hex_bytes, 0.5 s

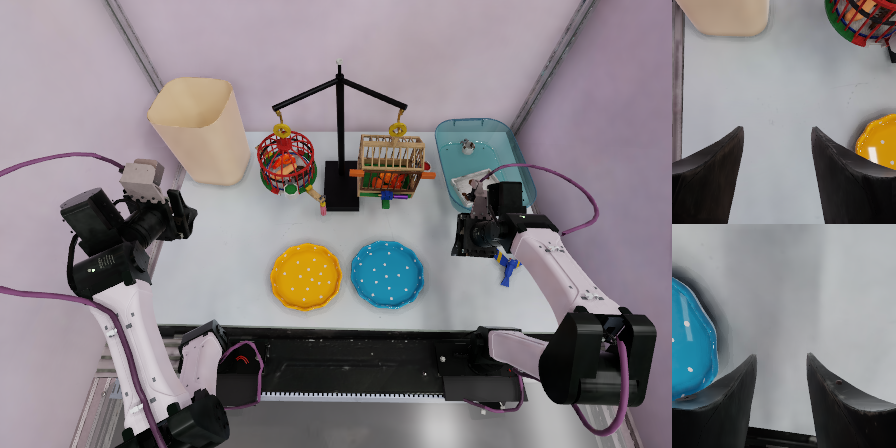R 297 754 367, -13 89 44, 99 16 -1, 35. L -341 564 375, 12 42 90, 99 0 -13, 48. Camera 849, -2 86 51, 100 3 0

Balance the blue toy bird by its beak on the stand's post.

7D7B1E76869763F9AE95A8008008008008008006D9
